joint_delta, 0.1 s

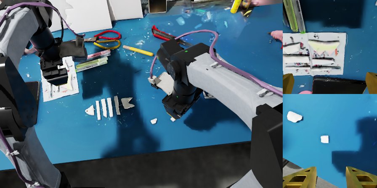R joints 28 99 69 -62 0 -20, 262 -94 83, -3 -2 -100, 73 -68 -1, 30. L joints 7 117 100 -74 -1 80, 383 281 113, -1 1 -100, -96 -29 1, 82. Camera 0 -5 719, 44 4 -90, 2 -100 -3

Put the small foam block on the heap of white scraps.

R522495475532500522501 L500500500500500500501
